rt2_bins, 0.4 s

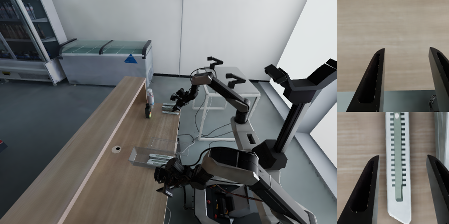R 490 -517 46, 66 -5 -75, -7 -100 1, 35. L 500 204 136, 71 -4 -70, -6 -100 0, 33. Camera 422 538 864, 8 -78 -62, -99 -11 0

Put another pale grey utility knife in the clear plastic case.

0 124 129 108 129 131 129 255 128 128 128 128 128 128 174
